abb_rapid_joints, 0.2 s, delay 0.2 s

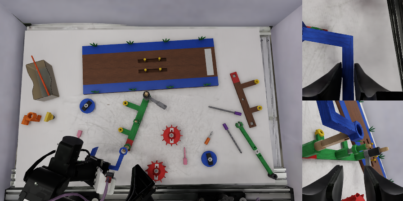R joints 89 89 31 45 50 -51, 154 44 151, 78 62 -12, 39 -33 86, 27. L joints -21 71 58 -66 45 74, 166 140 148, -14 -70 -70, -98 18 2, 12. Camera 310 -6 841, 13 -1 -99, 0 -100 1
T_ROB_R: MoveAbsJ [88.6,88.6,31.2,45.2,50.2,-50.9], vmax, fine, tool0;
T_ROB_R: g_MoveTo 27.1;
T_ROB_L: MoveAbsJ [-20.7,71.0,57.6,-66.2,45.1,74.1], vmax, fine, tool0;
T_ROB_L: g_MoveTo 12.3;

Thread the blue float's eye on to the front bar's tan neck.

T_ROB_R: g_MoveTo 28.1;
T_ROB_L: MoveAbsJ [-20.7,71.3,55.2,-62.5,44.9,74.0], vmax, fine, tool0;
T_ROB_L: g_MoveTo 0.0;
